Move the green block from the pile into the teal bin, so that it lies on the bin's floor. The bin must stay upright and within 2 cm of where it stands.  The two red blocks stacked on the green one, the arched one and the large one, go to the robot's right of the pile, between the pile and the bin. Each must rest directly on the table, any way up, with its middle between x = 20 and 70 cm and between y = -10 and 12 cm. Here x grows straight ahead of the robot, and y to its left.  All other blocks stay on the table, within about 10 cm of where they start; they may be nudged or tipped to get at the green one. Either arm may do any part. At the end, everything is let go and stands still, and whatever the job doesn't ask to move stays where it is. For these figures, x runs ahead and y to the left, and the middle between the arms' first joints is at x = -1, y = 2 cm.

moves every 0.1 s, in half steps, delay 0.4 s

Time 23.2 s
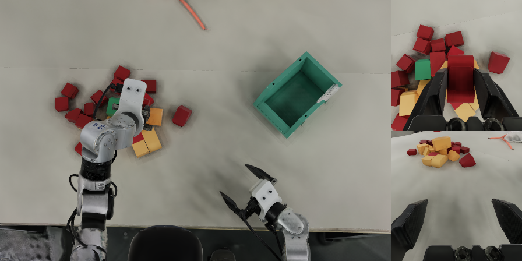C574 R521793305431530566570504572083e552774228 L468781346513580558597501477031e448756287

L552526461498524500490
L552538461498524500490
L562548457498528500490e485518487
L546536468500520500490e482508491
L535542474500514498490
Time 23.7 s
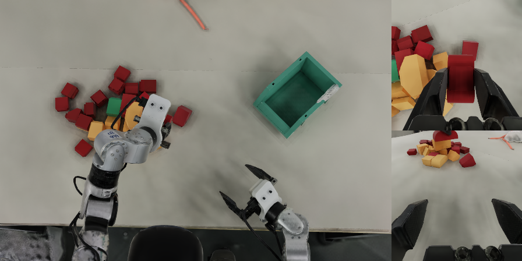C574 R521793305431530566570504572083e552774228 L482784337525580554591501458031e449760285

L531548476498510496490
L519548485498506498490
L512540493
L508534494500502500490
L506530496e492506494
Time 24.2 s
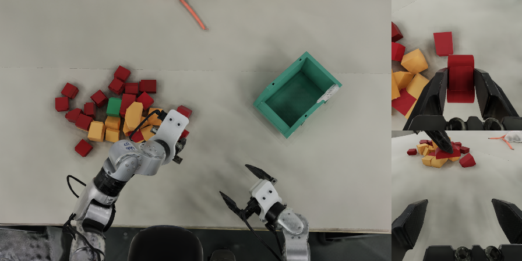C574 R521793305431530566570504572083e552774228 L490790331531581550584501445031e447762283

L506526494
L504524494498500500490
L510518494
L504520496
L502522498
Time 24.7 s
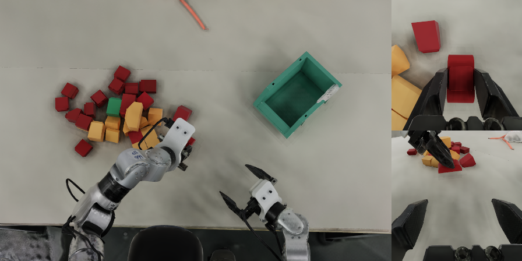C574 R521793305431530566570504572083e552774228 L494798329534580549581501442031e446765281

L500518498
L498512498
L500508498
L500506498
L500506498
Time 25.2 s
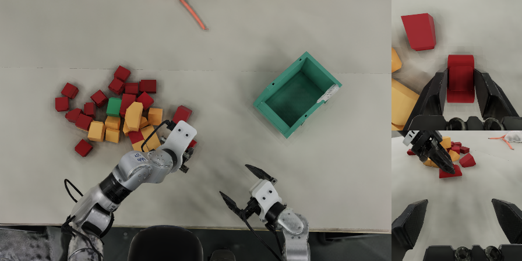C574 R521793305431530566570504572083e552774228 L495802328534581548581501441031e446765281

L500506498
L500506498
L500506498
L500504500
hold
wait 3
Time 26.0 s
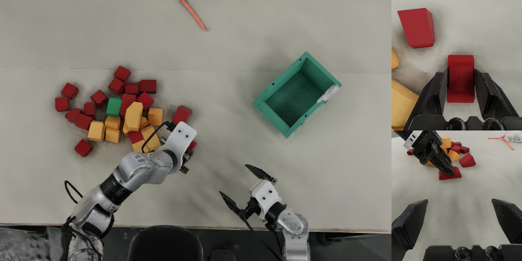C574 R521793305431530566570504572083e552774228 L495803328534581548581501441031e446766280

L500500500500500498515
L500500500500502498515
L500500500500502500513
hold
hold
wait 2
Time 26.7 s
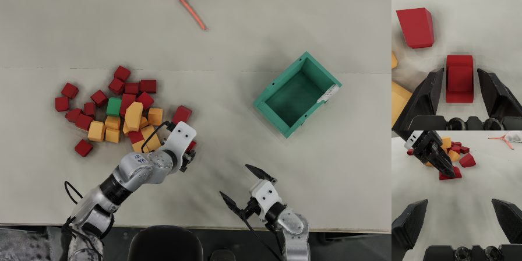C574 R521793305431530566570504572083e552774228 L495803328535581548581499441043e446766280

L492460496
L486420495
L466396498500492496500
L448400503500484496500
L434428511498480496500e462470508
L431450517500482494500e448464505
L433474519498482496500
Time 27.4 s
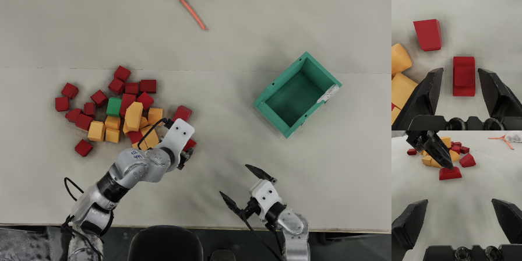C574 R521793305431530566570504572083e552774228 L493798328533581549581502442044e446764281

L447490517498484494500
L437498523498482494500
L431502529500478496500
L425510532500476498500e461484486
L427516532500476498500e461482486
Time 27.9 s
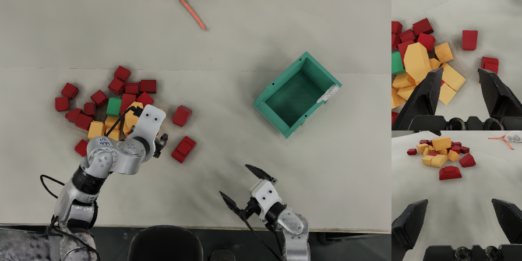C574 R521793305431530566570504572083e552774228 L477783332525580554589503455044e438758283

L427522532500478500500
L443526527500482498500
L449522522500484500500
L457518518502486500500
L463514516502488500500
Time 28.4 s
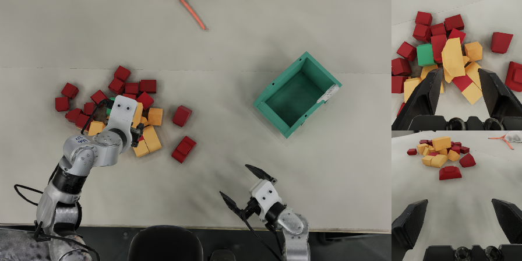C574 R521793305431530566570504572083e552774228 L463784338518580557595501469044e431755281

L469512512500490500500
L472508509500492500500
L476508509500492500500
L476504509502492500500
L482506507
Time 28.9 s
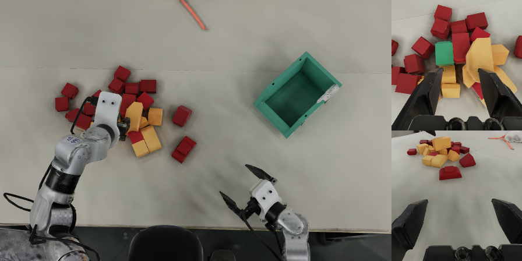C574 R521793305431530566570504572083e552774228 L454788342513580559598500478044e429755279

L482506505
L480506505500494500500
L484504505
L488504503
L492502500
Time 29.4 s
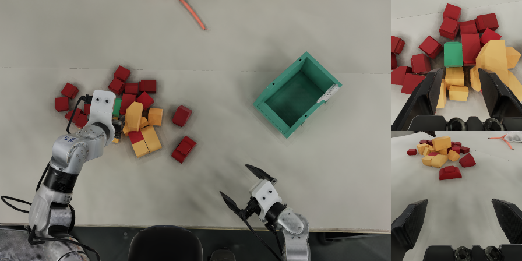C574 R521793305431530566570504572083e552774228 L451789344511579560598500481044e428754279

L494502500
L494500500
L494500500
L494500500
L494500500
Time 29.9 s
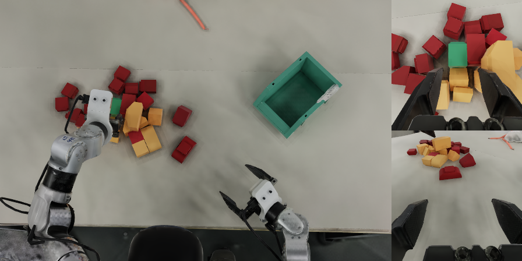C574 R521793305431530566570504572083e552774228 L450790345510579560599500483044e428754279

L494500500
L494500500
L496500500
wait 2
L498516500
L498532500
L498542502500502502500
L502544504
L502540510
L505534514
L503524514
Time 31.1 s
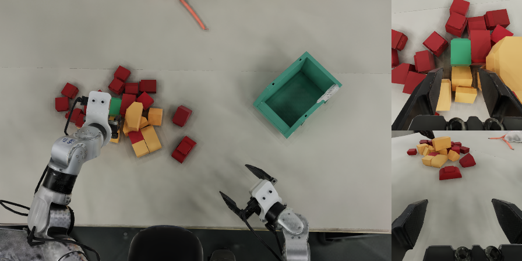C574 R521793305431530566570504572083e552774228 L449793344510580560599500484044e428755278

L503512518
L505504518
L507500520
L505500518
L505500518
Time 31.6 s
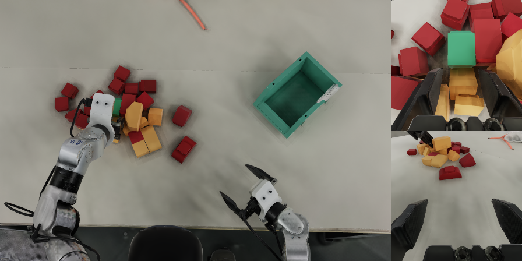C574 R521793305431530566570504572083e552774228 L449801346510580559599500483044e430757279

L505500512
L504500508
L504498506
L504498506
L504498504
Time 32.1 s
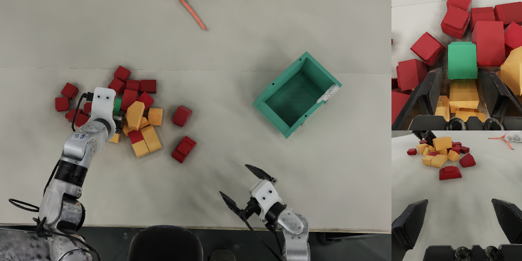C574 R521793305431530566570504572083e552774228 L449801350510580559599500483044e433756282

L506498504
L506496504
L506496502
L506496502
L506496502
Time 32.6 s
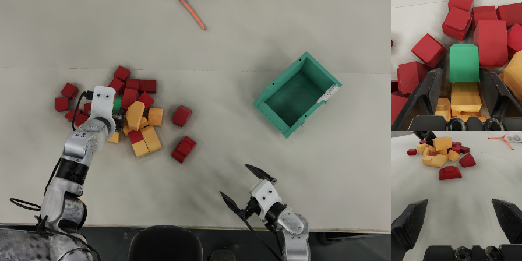C574 R521793305431530566570504572083e552774228 L449802351509580559599501484044e434755282

L506496502
L506496502
L506496502
L506496502
L506496502
L506496502
L506496502500502500460
L504498502500502500460
L504500502500502500469
L502502500500500500469
L502500502500500500470
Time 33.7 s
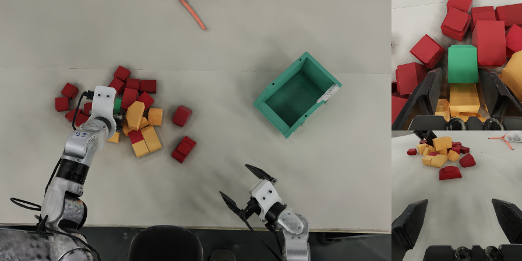C574 R521793305431530566570504572083e552774228 L450801351510580559599500483038e434755282

L502458500
L502416500
L504386498
L508384498
L504430494
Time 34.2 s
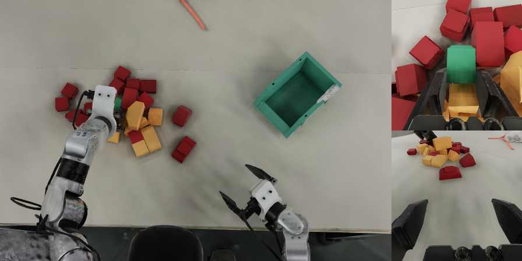C574 R521793305431530566570504572083e552774228 L450801351509580559599501483031e434754283

L504472494
L500498494
hold
hold
hold
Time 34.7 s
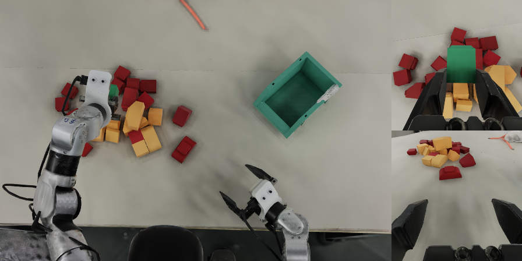C574 R521793305431530566570504572083e552774228 L450781352509579560598502483031e433746285

hold
hold
L532498490500512498490
L559498479500524500490
L573498474500530500490
L581502470500534500490
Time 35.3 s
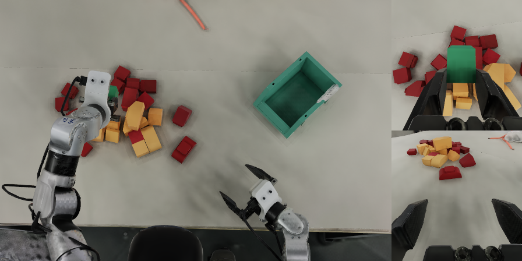C574 R521793305431530566570504572083e552774228 L450781351510580559599501483031e433746285

L583506470500534500490
L579508470498532500490
L581508470498532500490
L581510468498534500490
L581506470500534500490
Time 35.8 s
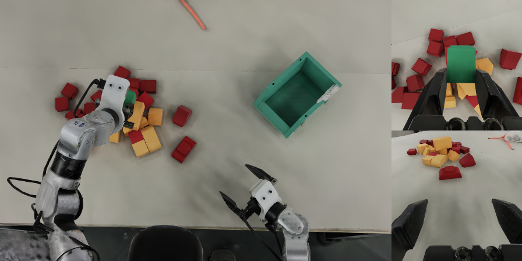C574 R521793305431530566570504572083e552774228 L462780347520579558594501466031e434747285

L579508472500532500490
L579510474502532502490
L575510476502530502490
L573514476502532502490
L575518474502532500490
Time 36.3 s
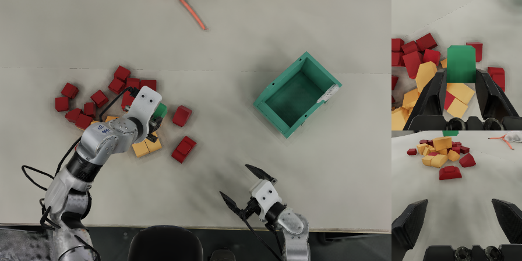C574 R521793305431530566570504572083e552774228 L479781340534580550583499444031e438748287

L571520477502530502490
L569528479502530502490
L569534481502530502490
L565536481504530502490
L549540488504520502490
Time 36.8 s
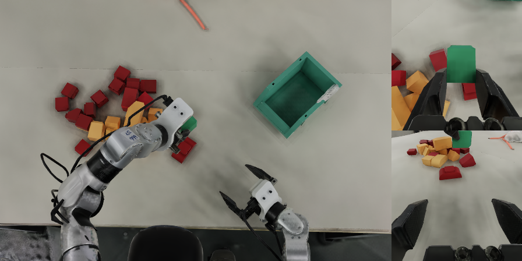C574 R521793305431530566570504572083e552774228 L496784334546580540567498426031e444749289

L532542494504510502490
L524540497
L518536497
L516528497502502500490
L512522499
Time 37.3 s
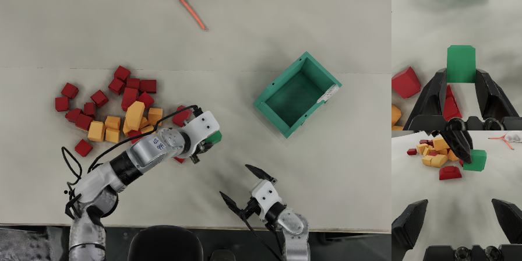C574 R521793305431530566570504572083e552774228 L509791329552580530551499414031e451750289

L510520500
L512520497502504502490
L510516498
L506518498
L504518498
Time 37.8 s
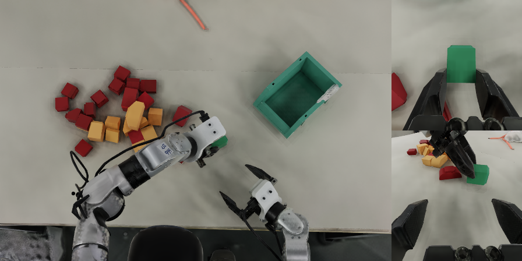C574 R521793305431530566570504572083e552774228 L512797328553579530550499414031e454753288

L504516498
L504508500
L502506500
L502504498
L504504498
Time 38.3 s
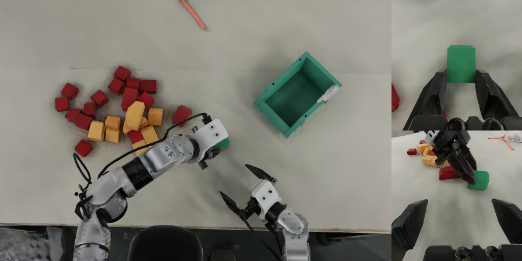C574 R521793305431530566570504572083e552774228 L513800328553579530549499413031e455754288

L504504498
L504504498
L504504498
L502504498
L502504500
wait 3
R500500500500500500484 L502502498500500500520
R500500500500500500484 L502500498500500500520
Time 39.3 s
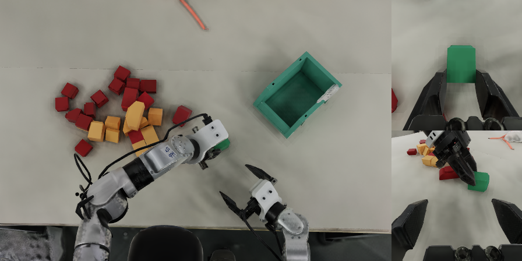C574 R521793305431530566570504572083e552774228 L513801328553579530549500413031e456754288

R500500500500500500490 L502500500500500500517
hold
hold
hold
hold
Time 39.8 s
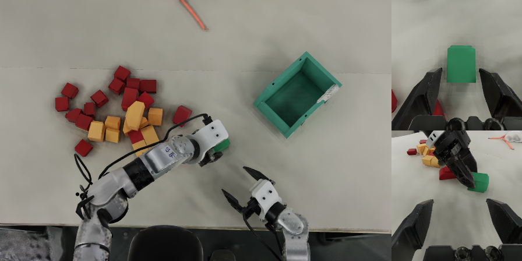C574 R521793305431530566570504572068e552774228 L514801328553580530549500413048e456754288

L488472497504496498500
L476444493506494494500
L477428483504494490500
R499498514494504494500 L465434482505490488500
R497496526487510489500 L451442480507484486500
R494496532483512485500 L441446485509482484500
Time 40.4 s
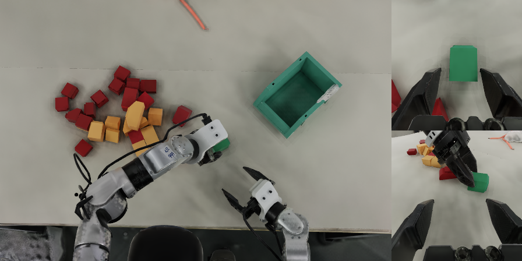C574 R521793305431530566570504572067e552774228 L512799329552579532550502414049e454755288

R493500530481514485500 L441452485511484481500
R493500530481514485500 L433458487511484481500
R493500528481512487500 L433464487513484481500
R493500528479512485500 L433468489513484481500
R495500530479514485500 L431472491515484481500
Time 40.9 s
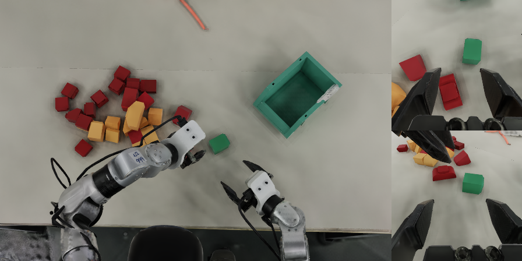C574 R520792309437539567574503567067e553774233 L501788326554573543560503420049e440756284

R495502526479514485500 L432476493513482481500
R497506514486508491500 L458478496511490485500
R496506510488506493500 L466480500511492487500
R497502512490506494500 L464486500510492492500
R495498516490506494500 L458492500510488494500
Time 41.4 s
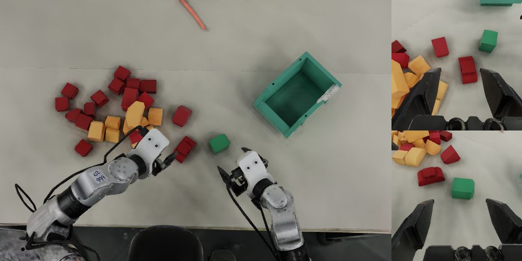C574 R519791317449554567581501559067e554774244 L484784324554563556571502430049e425759273

R497502512490506494500 L466490502508492494500e484506467
R498502510492506494500 L472492501508492494500
R498502508494504496500 L474492503506494496500
R496500508496502498500 L478494501506494496500
R496500508496502498500 L478496501504494498500
